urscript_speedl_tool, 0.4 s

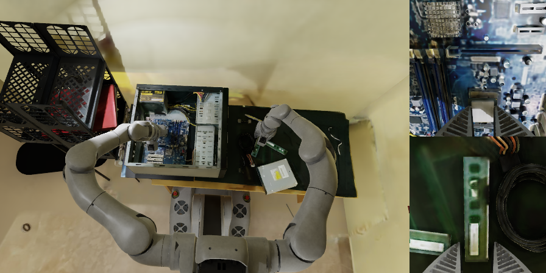R 338 1360 502, 3 100 7, -92 0 40, 38. L -212 1326 523, 12 92 37, -99 10 7, 26. Camera 1377, 1 94 35, 100 -2 0

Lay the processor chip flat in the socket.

speedl(in_tool([0.000, 0.000, -0.002, 0.00, 0.00, 0.00]), a=5) # right
rq_move(213) # right
speedl(in_tool([0.004, 0.002, 0.012, -0.01, 0.06, -0.01]), a=5) # left
rq_move(213) # left
